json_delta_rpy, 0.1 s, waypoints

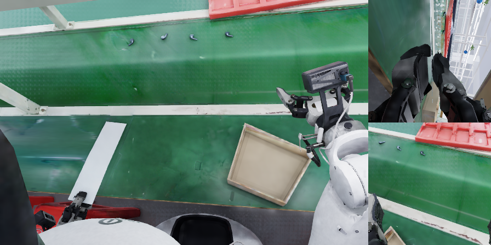R 457 -329 300, 93 29 -24, 31 -95 2, 120. L 192 299 81, 96 -11 -25, 25 -2 97, 1. Camera 140 -201 856, 35 23 -91, 8 -97 -21

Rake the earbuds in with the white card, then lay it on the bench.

{"left": {"position": {"x": 50.1, "y": -26.2, "z": 31.2}, "rotation": {"roll": 1.1, "pitch": 2.0, "yaw": -3.9}, "grip": 0.00}}
